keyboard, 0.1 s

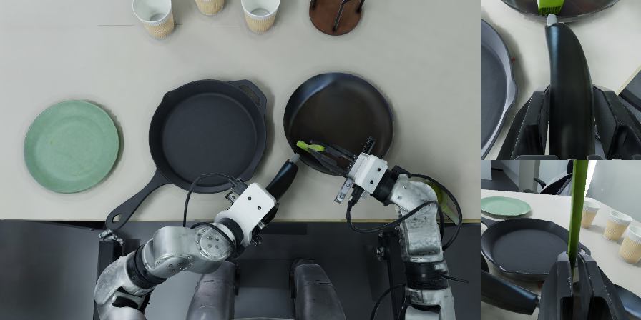R 97 731 170, -86 6 51, 50 -20 85, 6. L 24 800 98, 54 65 53, 71 -1 -71, 31. Camera 865, -3 98 20, 100 3 0

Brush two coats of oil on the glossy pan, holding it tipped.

R> a3 r4 s3 i2 e1 l1 x6 L> a1 f4 i1 l1 x31
